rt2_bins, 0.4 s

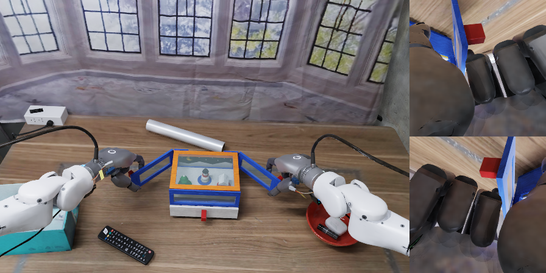R 605 -194 120, 18 15 -97, -98 6 -17, 59, tips -56 -126 238, -53 -201 238, -17 -140 136, 2 -141 135, 18 -144 125. L 615 208 119, 17 -17 -97, 99 0 17, 54, tips -66 133 229, -64 197 229, -28 144 137, -6 148 132, 11 151 128. Camera -40 31 918, 72 -2 -69, 0 -100 3

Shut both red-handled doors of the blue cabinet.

0 110 155 128 143 135 130 96 128 128 128 128 128 128 128 128 128 128 128 128 128 128 128 108 102 128 114 136 125 106 128 128 128 128 128 128 128 128 128 128 128 128 128 128 128
